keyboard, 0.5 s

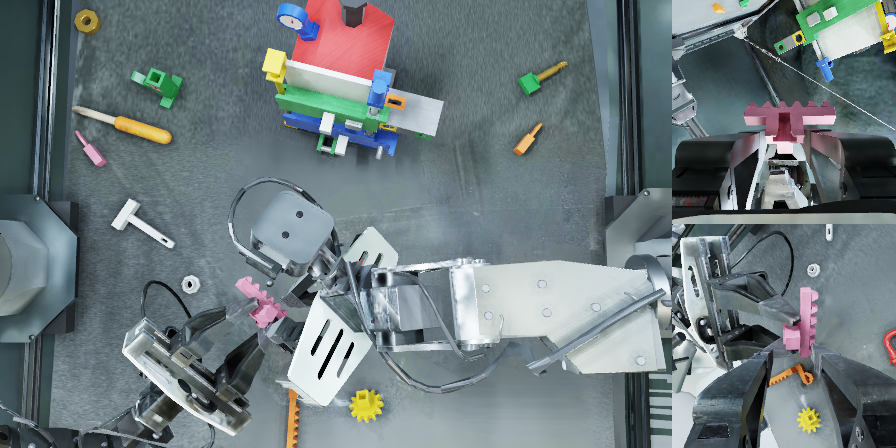R -59 479 -51, -66 74 -11, 43 50 75, 29. L -83 502 -55, 72 1 70, -62 -45 64, 24. Camera 719, -1 100 8, 100 1 0

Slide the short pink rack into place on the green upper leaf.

R> a5 f6 L> x24
